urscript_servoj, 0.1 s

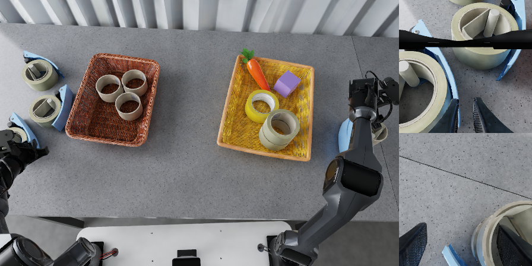R joints -23 115 -99 -33 63 62, 392 -582 103, 15 -57 -81, -97 -25 0, 64. L joints 42 82 -41 -64 27 82, 318 462 77, 74 12 -66, 19 -98 3, 15. Camera -2 -1 868, 40 -5 -92, -4 -100 4
servoj([-0.4029, 2.0033, -1.7315, -0.5843, 1.0921, 1.0864]) # right
rq_move(91) # right
servoj([0.7311, 1.4225, -0.7188, -1.1252, 0.4682, 1.4285]) # left
rq_move(216) # left

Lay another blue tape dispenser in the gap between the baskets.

servoj([-0.4059, 1.9960, -1.7051, -0.5899, 1.0857, 1.0981]) # right
rq_move(89) # right
servoj([0.7309, 1.4111, -0.7193, -1.1048, 0.4410, 1.4026]) # left
rq_move(218) # left
